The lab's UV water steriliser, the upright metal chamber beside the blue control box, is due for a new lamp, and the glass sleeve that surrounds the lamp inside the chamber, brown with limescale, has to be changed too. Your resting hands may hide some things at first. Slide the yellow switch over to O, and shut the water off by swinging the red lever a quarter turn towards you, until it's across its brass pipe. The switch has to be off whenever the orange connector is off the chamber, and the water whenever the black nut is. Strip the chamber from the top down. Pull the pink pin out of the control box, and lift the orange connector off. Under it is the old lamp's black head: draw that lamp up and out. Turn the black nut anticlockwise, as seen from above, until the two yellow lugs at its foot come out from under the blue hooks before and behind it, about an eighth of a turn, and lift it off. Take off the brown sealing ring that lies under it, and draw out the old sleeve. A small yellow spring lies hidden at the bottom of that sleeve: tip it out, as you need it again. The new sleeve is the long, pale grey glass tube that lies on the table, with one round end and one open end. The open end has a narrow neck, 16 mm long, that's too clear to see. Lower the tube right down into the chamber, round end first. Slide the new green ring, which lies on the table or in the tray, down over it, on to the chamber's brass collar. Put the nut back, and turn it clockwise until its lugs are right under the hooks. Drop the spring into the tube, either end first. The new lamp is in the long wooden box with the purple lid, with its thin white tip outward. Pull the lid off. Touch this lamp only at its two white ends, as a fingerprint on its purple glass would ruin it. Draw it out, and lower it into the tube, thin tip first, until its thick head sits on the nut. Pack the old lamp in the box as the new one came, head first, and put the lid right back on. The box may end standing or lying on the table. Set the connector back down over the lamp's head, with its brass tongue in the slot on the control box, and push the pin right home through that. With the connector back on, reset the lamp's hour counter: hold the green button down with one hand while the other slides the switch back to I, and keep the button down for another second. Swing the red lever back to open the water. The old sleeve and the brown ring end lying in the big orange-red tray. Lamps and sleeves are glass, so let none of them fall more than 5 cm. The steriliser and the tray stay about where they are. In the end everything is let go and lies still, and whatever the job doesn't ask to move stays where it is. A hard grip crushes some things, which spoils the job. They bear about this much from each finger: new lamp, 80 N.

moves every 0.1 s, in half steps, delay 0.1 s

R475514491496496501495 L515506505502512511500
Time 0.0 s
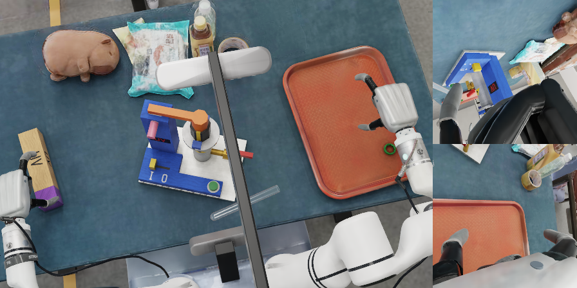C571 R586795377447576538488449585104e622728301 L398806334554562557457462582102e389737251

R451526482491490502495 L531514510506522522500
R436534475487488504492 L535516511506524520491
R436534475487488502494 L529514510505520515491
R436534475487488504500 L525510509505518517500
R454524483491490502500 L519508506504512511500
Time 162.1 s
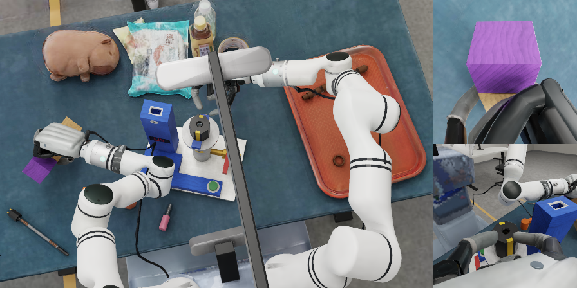C571 R493790371451536421416502554020e569726343 L396819354452588501426459554051e438763307

L510474520478526518490e495478513
L508474520478526518490e495476513
L510474520476526520490
L510476520476526520490
L512478521478526518490
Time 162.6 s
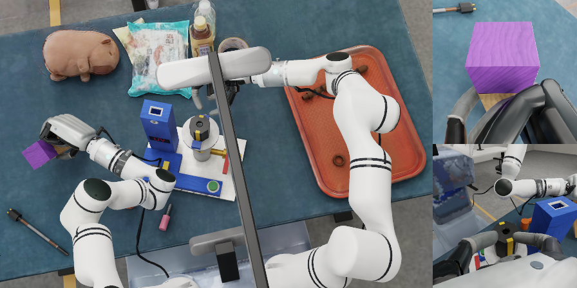C571 R493790371451536421416502554020e569726343 L399815358439579494447465577051e436759310

L510480520478526518490
L510480520478526518490
L512480521476526518490
L512480521476526518490
L512480521478526518490
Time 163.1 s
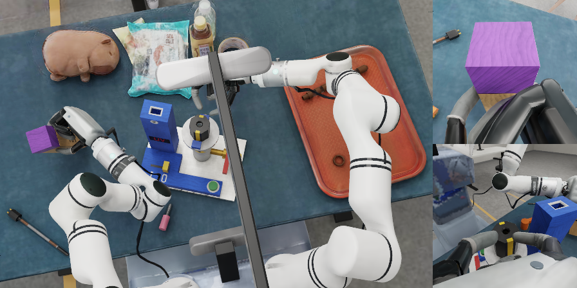C571 R493790371451536421416502554020e569726343 L402811362426567493471478593051e434753312

L510482520478526518490
L512486521476526518490
L511488518476526520490
L507496514485518513490
L504504509495508505490
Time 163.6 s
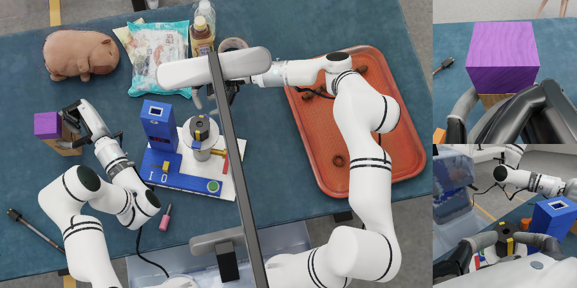C571 R493790371451536421416502554020e569726343 L404809366416554497494497600051e432747313

L503508507497504504490
L503508505
L501510504497504504490
L501506504
hold
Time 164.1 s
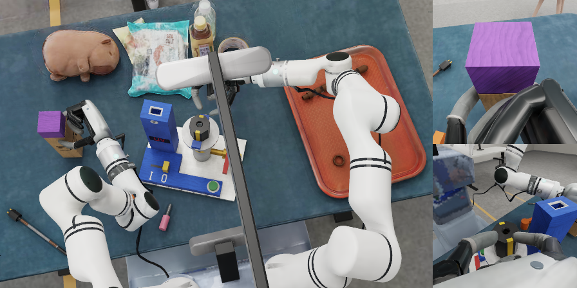C571 R493790371451536421416502554020e569726343 L405812367415553498498500600051e433748313

L500496502
L500496502
L500496502
L500496502
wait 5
L500506500
L500512500
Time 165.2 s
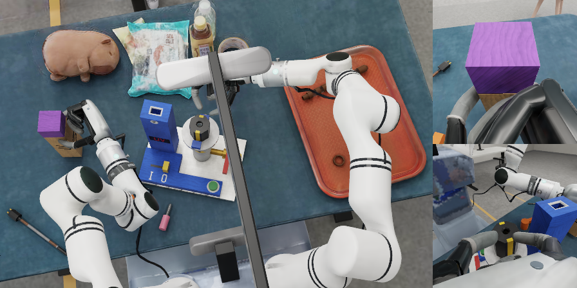C571 R493790371451536421416502554020e569726343 L405812367415552498498500600051e433749313

L500518500
L500518500
L500516500
L500512500
L502510500
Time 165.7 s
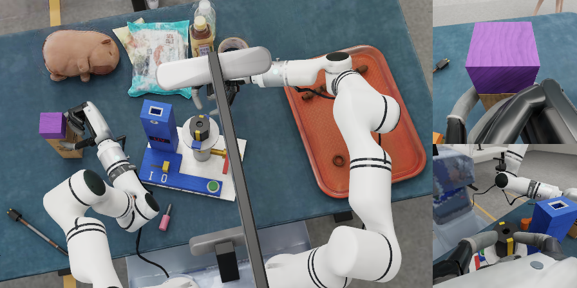C571 R493790371451536421416502554020e569726343 L405815367414552498498500600051e434751312

L502506500500502500536
L500504498500502500536
L500502498500500500528
L500506498498500498507
L502508498
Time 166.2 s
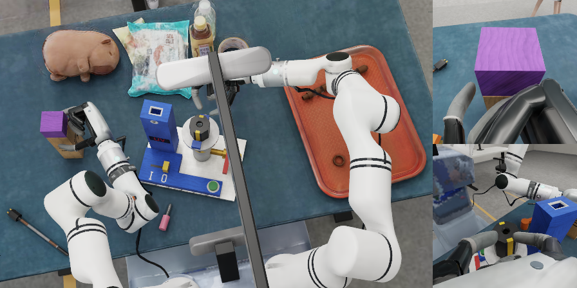C571 R493790371451536421416502554020e569726343 L405816367414551499499499600074e434752312

L502506498
L500506498
L500504498
hold
hold
